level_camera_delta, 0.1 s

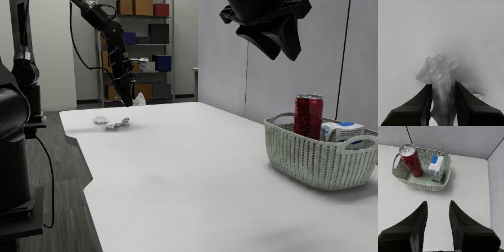R 136 6 510, 57 72 38, 55 1 -84, 29. L -186 178 1075, 21 98 -2, -9 0 -100, 29. Camera 255, 0 23 97, 100 0 0

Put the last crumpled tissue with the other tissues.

R500500500500500500501 L489505536500494501471
